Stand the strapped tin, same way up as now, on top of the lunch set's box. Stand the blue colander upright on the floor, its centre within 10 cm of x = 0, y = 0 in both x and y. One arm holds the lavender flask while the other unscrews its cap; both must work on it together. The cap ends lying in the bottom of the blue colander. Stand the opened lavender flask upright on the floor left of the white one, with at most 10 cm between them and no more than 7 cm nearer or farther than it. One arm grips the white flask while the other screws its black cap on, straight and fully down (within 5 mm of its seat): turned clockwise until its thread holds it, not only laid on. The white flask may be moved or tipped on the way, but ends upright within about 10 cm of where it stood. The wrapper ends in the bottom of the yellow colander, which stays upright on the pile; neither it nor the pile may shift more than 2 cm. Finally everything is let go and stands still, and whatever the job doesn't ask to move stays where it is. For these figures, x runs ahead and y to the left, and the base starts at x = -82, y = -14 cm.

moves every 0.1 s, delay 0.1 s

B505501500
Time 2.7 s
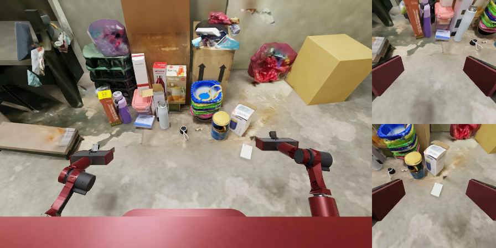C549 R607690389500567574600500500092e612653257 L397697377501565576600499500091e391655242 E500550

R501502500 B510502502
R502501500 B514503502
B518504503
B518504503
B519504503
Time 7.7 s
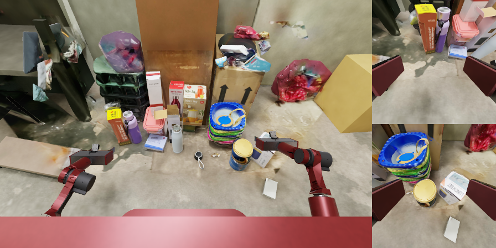C549 R602689388500567574600500500092e607652255 L392697375501565576600499500091e386655240 E500550

B519504504
B519504504
B519505504
B519505504
B519505504
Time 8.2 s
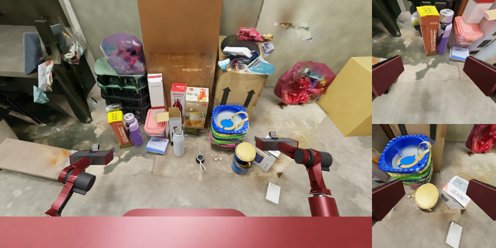C549 R607690392500567574600500500092e612653259 L397698380501565576600499500091e391656244 E500550

B519504504
B514503503
B509502501
hold
hold
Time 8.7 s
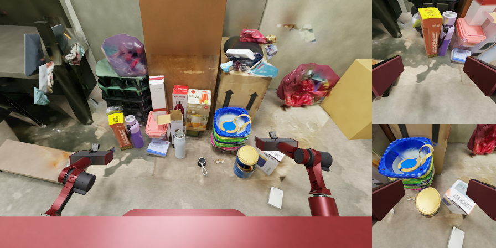C549 R604689388500567574600500500092e608653255 L393697376501565576600499499091e387655241 E500550

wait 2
L503500501e500500501
L510502502500500497500e500500503
L519504504500501492500e501500504
L529505506500502489500e502500508
L539505508499502486500e502500511
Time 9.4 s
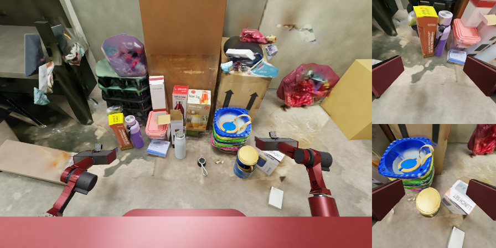C549 R604689388500567574600500500092e608653255 L399699377507564576600492499091e387655243 E500550

L546505509498501483500e503499513
L552505509498501480500e503499515
L558504508497502478500e503499516
L562501507496501476500e504498518
L565499505494500475500e504498519
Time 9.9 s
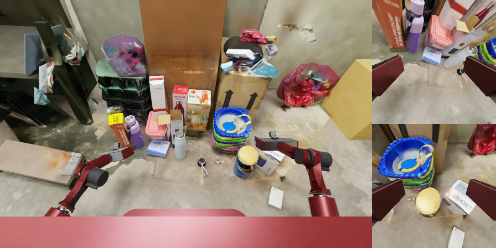C549 R604689388500567574600500500092e608653255 L427702381532561573590456497091e389655250 E500550

L566498503492500474500e505497521
L567495503491499472500e505496523
L565493502489498471500e505496523
L561492500487497472500e506495524
L559491500485496472500e506494525
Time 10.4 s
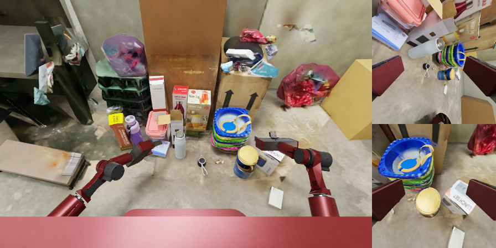C549 R604689388500567574600500500092e608653255 L463700382559549564555418512091e391653262 E500550

L553492500484495473500e506493525
L548493501482494473500e507492526
L541495502480493475500e507491525
L536496504479491476500e507491525
L531499506479490478500e507490525
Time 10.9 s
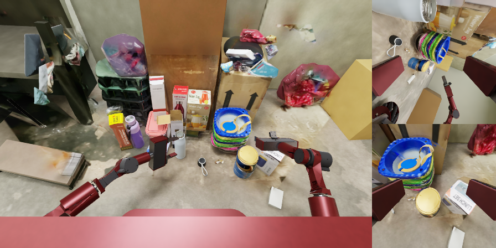C549 R604689388500567574600500500092e608653255 L491697382574535558502414550091e395648276 E500550

L524503507478489480500e507489525
L517506509478488482500e506488524
L511510510479487484500e507488523
L505512512480486486500e507488522
L499514513480485487500e506487521
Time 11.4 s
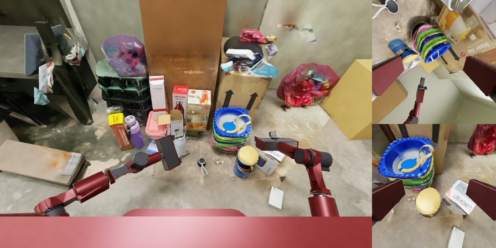C549 R604689388500567574600500500092e608653255 L499701386572534560465442574091e399643288 E500550

L495515514481484488500e506487520
L491516514483485491500e504486522
L487516515485485493500e506487519
L484515514485484493500e506488516
L483515513487485494500e505489514
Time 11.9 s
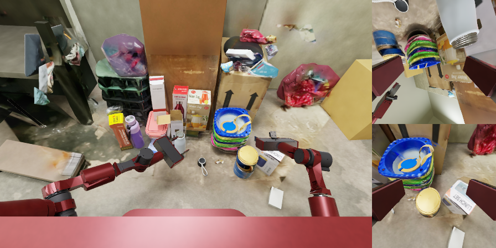C549 R604689388500567574600500500092e608653255 L494710394560543567435477572091e402637298 E500550

L481514512489486495500e505489513
L482512511491487496500e504490511
L482509510492488497500e504492509
L485507508494490498500e503493508
L487506507495492498500e503494506
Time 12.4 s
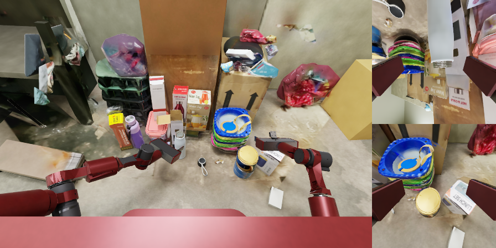C549 R604689388500567574600500500092e608653255 L485717399546552572418496556091e404632304 E500550

L490504505497494499500e502496504
L494502503498496499500e501497503
Le500499501
hold
hold
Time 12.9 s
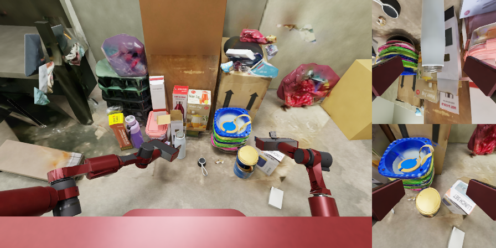C549 R604689388500567574600500500092e608653255 L481719401542555573413499550091e406630305 E500550

hold
hold
R497500497500500500493 L501506502
R494499495500500500493 L503510504
R493499495 L505511504
R493499495 L505510505e536501488
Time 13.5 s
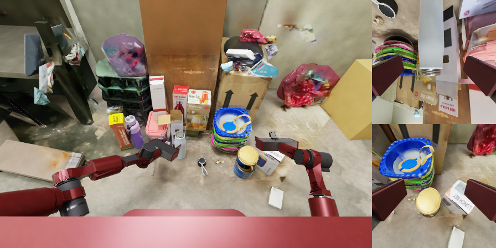C549 R603689387500566575600500500086e607653254 L481721403541554573413499549091e411631304 E500550

R496500496 L503507503e527500491
R496500496 L504507502
R495499495 L505511504
R494501495 L504514505
R494501495 L503513506
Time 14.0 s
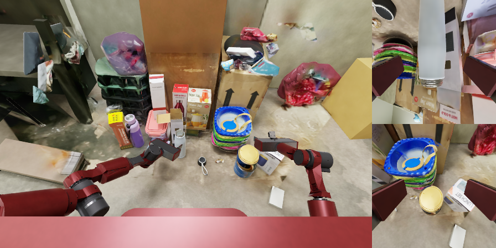C549 R604686388499566575600499502086e612655256 L487724407540555574412499548091e426631303 E500550

R494501495 L503513505
R493501495 L503513505
R493501495 L504514506
R493501495 L504514506
R494501494 L504514506
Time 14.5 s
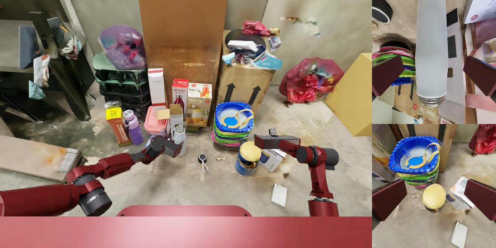C549 R594673381500567574600499501086e603652253 L484718407541554573413499549091e423625303 E500550

R494500495 L504512506
R494501495 L504512506
R494501495 L503513505
R493501495 L503514505
R493500495 L504514505
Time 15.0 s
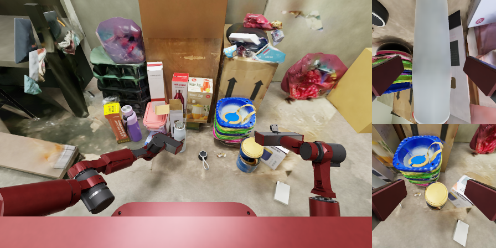C549 R597664377500567574600499501086e606654255 L491717410541554573413499549091e430624305 E500550

R493500495 L504514506
R494501495 L503513506
R495501496 L503512505
R497501497 L502508503
R497501497 L502507503
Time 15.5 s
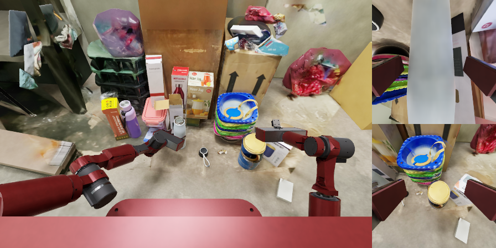C550 R591655376499567574600499501086e602653260 L489713413540554574413499549091e429621308 E500550

R496500497 L502508503
R496501497 L503509503
R496501498 L503507503
R497501498 L502506503
R497500498 L501506503
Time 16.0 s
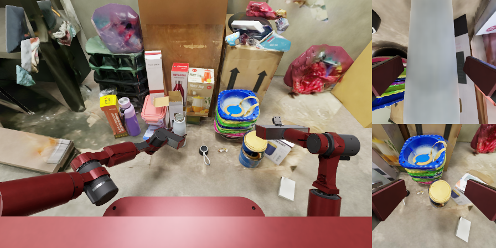C550 R591653375498567574600499503086e604657263 L492715413539554574412499547091e434623306 E500550

R497501498 L501506502
R498501498 L502506502
R498500498 L502505502
R498500499 L501504501
R498500499 L501503501
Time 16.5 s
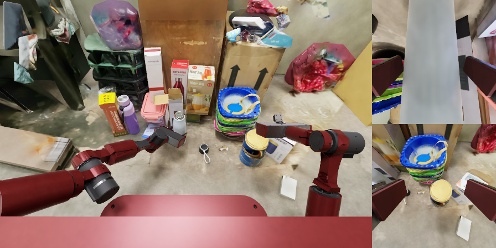C550 R587646371500567574600499501086e598653263 L490711414541554573413499549091e430618308 E500550

R498501498 L501504502
R498501499 L501504502
R499501499 L501504501
R499500499 L501504501
R498500498 L501504502
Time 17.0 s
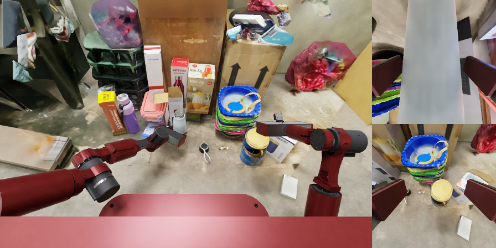C549 R589641375499567574600500502086e601651269 L493708417540554574412499548091e434616311 E500550

R498500498 L501504502
R498501499 L501504501
R499501499 L501504501
R499500499 L501503501
hold
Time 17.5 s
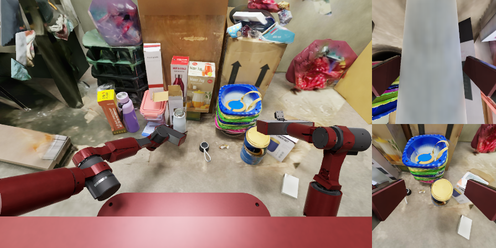C550 R585640370500567574600500500086e595652266 L492708416541554573413499550091e431616311 E500550

hold
hold
hold
L500500500501501500460
L500501500500501500460
L499501500500500500460
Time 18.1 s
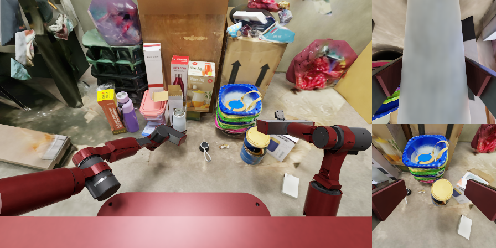C550 R585639370500567575600500500086e595651267 L492708416542554573414499550073e431616311 E500550

L500500500500500500460
L501501500500500500460
hold
hold
hold
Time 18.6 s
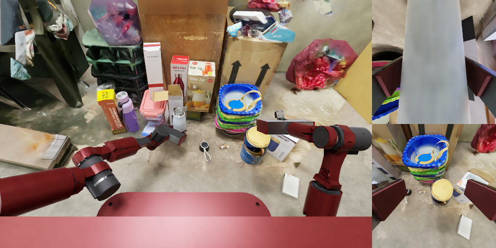C550 R585639370500567575600500500086e595651267 L492707416542554573414499550073e430616311 E500550

hold
L500501499500501500490e498502500
L501502497500504499490e491507499
L502503494499509498490e482512498
L503504488499513498490e474516496
L505502481500517497490e467520494
L505502468500521497490e461523490
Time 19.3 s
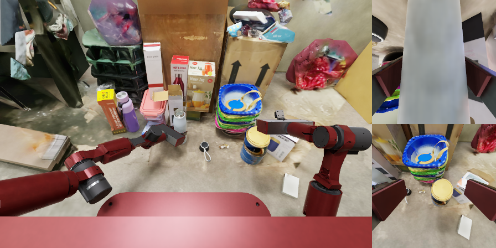C550 R585639370500567575600500500086e595651267 L494707412554553565423501564073e421622309 E500550

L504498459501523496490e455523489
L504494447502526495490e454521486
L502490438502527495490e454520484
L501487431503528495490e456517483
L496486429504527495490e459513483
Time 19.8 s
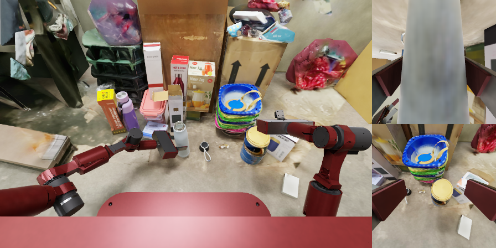C550 R585639370500567575600500500086e595651267 L497703381584545530466502594073e397633302 E500550

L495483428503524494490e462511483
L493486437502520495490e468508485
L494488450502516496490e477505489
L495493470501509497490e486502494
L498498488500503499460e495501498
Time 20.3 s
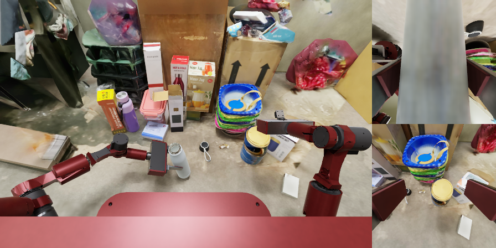C550 R585639370500567575600500500086e595651267 L495695355593537503497499600071e383637296 E500550

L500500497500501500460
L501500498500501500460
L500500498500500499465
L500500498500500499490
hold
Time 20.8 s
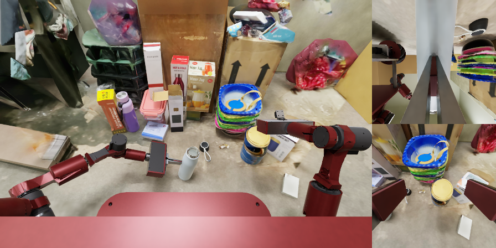C550 R585639370500567575600500500086e595651267 L494695353593537501499499600000e381637295 E500550

hold
hold
L500500500500500500540
L500500500500500500540
L500500500500500500540
L500501500500500500540
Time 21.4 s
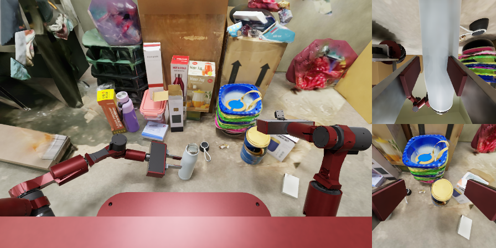C550 R585639370500567575600500500086e595651267 L494695353593536501499499600048e381637295 E500550

L500500501500500500536
L500500500500500500516
hold
hold
hold
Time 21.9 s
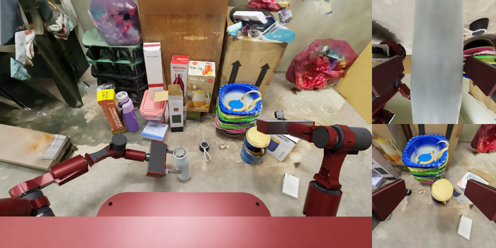C550 R585639370500567575600500500086e595651267 L494695353593536501499499600092e381637295 E500550

hold
hold
hold
hold
hold
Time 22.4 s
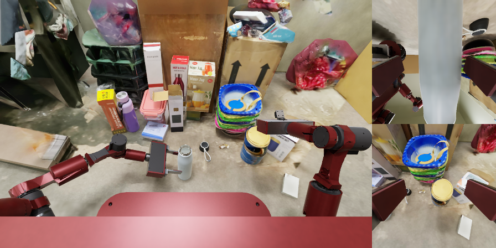C550 R585639370500567575600500500086e595651267 L494695353593536501499499600092e381637295 E500550

hold
hold
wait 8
L505510501499500504500e505497506
L515529503498499513500e516491516
L521538507500497518500e524487522
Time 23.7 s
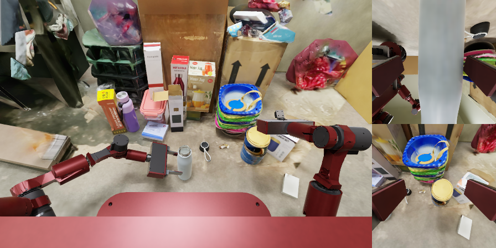C550 R585639370500567575600500500086e595651267 L496699353591541501498502600092e383636297 E500550

L515527508502498513500e519489518
L506510504502500505500e509495508
L502501501
hold
hold
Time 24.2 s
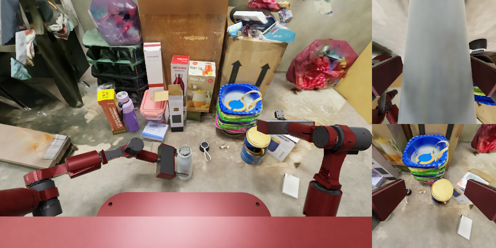C550 R585639370500567575600500500086e595651267 L501708354584555503496500600092e389632303 E500550

hold
hold
L500501500500500500460
L500501500500500500460
L500501500500500500460
L500500500500500500460
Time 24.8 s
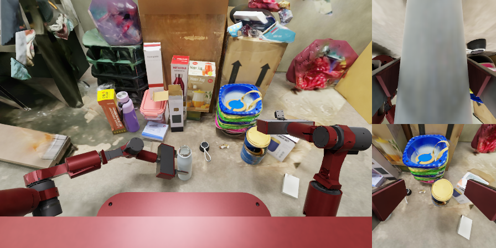C550 R585639370500567575600500500086e595651267 L501708355584555504496500600072e388632303 E500550

L500500500500500500460
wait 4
L496492500e492498501
L486475498500502500490e473493503
L479464493500503500490e461489503
L481470494501502500490e467490502
